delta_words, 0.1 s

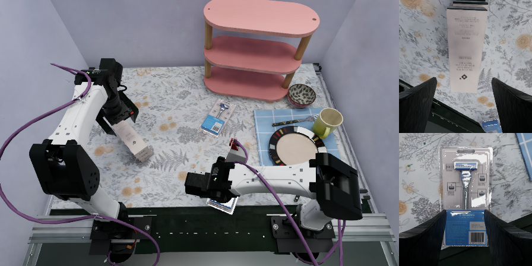R 86 768 274, 26 73 63, 92 0 -38, 50. L -281 686 440, -20 96 20, 73 1 68, 74. Camera 852, -2 86 51, 100 2 0

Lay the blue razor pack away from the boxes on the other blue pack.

R right 6 down 35 away 9 tipright 1 close 1 L right 2 up 3 near 1 cw 1 tipright 1 close 1
